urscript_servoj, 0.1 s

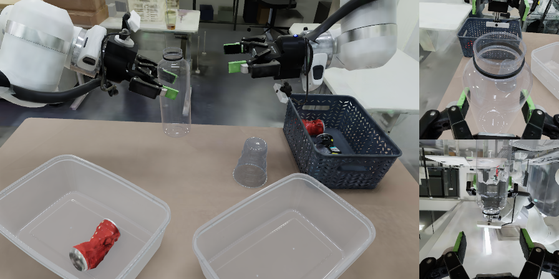R joints 9 8 2 -113 88 101 56, 544 -42 321, -7 99 -12, -99 -8 -10, 78. L joints -49 -2 33 -124 -80 121 118, 536 75 249, 8 -91 -40, -100 -9 2, 69. Camera -83 20 573, 79 -5 -61, -1 -100 6
servoj([0.1652, 0.1354, 0.0322, -1.9750, 1.5303, 1.7565, 0.9771]) # right
rq_move(19) # right
servoj([-0.8581, -0.0286, 0.5810, -2.1578, -1.3951, 2.1182, 2.0578]) # left
rq_move(44) # left

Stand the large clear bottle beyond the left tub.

servoj([0.1396, 0.1740, -0.0009, -1.8747, 1.3514, 1.6936, 0.9666]) # right
rq_move(22) # right
servoj([-0.8396, -0.0429, 0.5959, -2.1793, -1.3737, 2.0924, 2.0721]) # left
rq_move(165) # left
